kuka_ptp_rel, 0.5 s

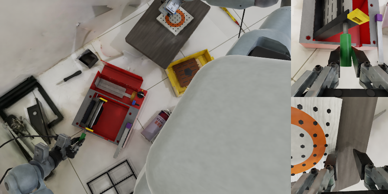R joints -81 21 22 89 -29 -9 -42, 387 -575 183, 38 -18 -91, 92 1 38, 28. L joints 51 -46 -2 -87 2 23 75, 359 163 184, -9 -59 -80, -96 -16 23, 19. Camera 113 39 1200, 11 -17 -98, -85 -53 0

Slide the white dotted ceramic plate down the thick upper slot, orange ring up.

R: PTP_REL {A1 -19.11, A2 -3.15, A3 11.61, A4 5.38, A5 3.85, A6 -2.09, A7 6.36}
R: GRIP(28.0)
L: GRIP(0.0)
